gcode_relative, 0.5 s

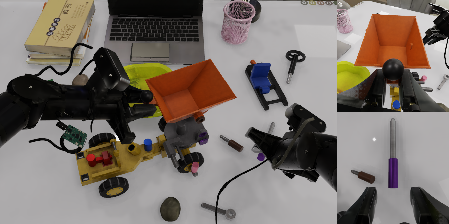R 341 -258 62, 43 10 -90, -48 -82 -33, 42. L 380 2 204, 34 -79 -51, -92 -38 -2, 14. Camera 6 -37 726, 56 -1 -83, -1 -100 0

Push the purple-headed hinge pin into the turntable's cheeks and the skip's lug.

T1 G91 G1 X0.0 Y0.0 Z0.0 A0.0 B0.0 C0.0 S41.4
T2 G91 G1 X0.6 Y-0.1 Z0.1 A0.1 B0.0 C-0.1 S0.0
